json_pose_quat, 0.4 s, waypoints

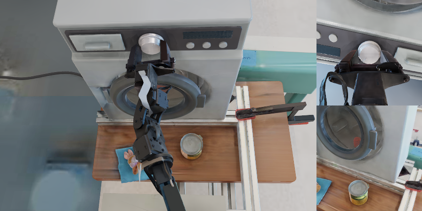R 343 75 426, 100 1 0, -1 98 -21, 46. Camera 0 -1 923, 41 10 -91, 5 -99 -9
{"arm": {"position": [0.343, 0.075, 0.426], "rotation": [0.703, -0.079, 0.704, -0.069], "gripper": 0.046}}

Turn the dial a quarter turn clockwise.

{"arm": {"position": [0.343, 0.076, 0.426], "rotation": [0.676, 0.198, 0.681, 0.202], "gripper": 0.031}}
